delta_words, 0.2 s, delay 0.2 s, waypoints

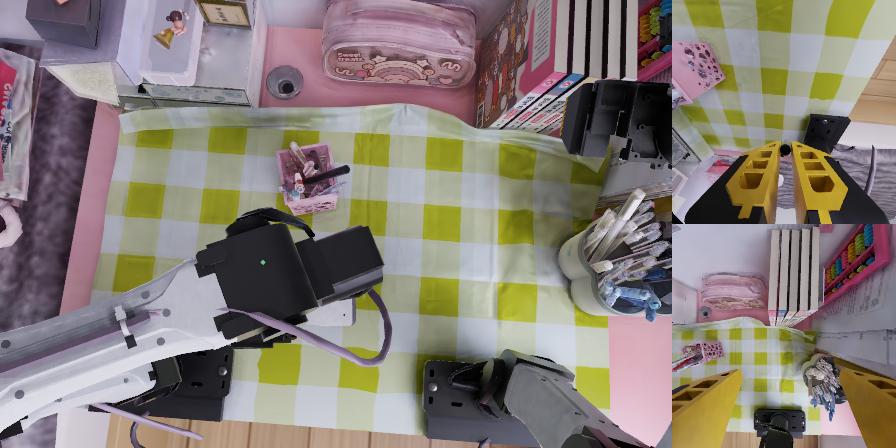R 280 482 202, 2 88 47, 100 2 -7, 94. L -85 645 49, -15 99 4, 1 5 -100, 9. Camera 801, 0 98 21, 100 0 0

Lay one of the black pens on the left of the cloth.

R right 0 L left 20 down 58 near 5 tipnear 2 cw 4 tipleft 7 close 6
